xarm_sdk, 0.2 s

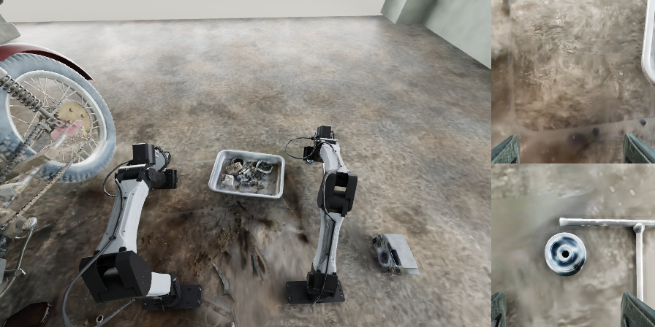R 579 -369 73, 48 -9 -87, -19 -98 0, 72. L 357 283 228, 52 -1 -86, -1 -100 1, 63. Camera -101 -7 892, 62 -2 -78, -3 -100 -1
right.set_servo_cartesian([579.2, -368.9, 73.3, -179.9, -29.3, -11.2])
right.set_gripper_position(622)
left.set_servo_cartesian([357.4, 282.5, 227.7, 179.7, -31.2, -0.2])
left.set_gripper_position(544)

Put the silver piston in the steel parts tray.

right.set_servo_cartesian([598.7, -372.6, 42.8, -179.8, -28.9, -11.3])
right.set_gripper_position(625)
left.set_servo_cartesian([357.6, 282.5, 228.0, 179.6, -31.3, -0.2])
left.set_gripper_position(543)
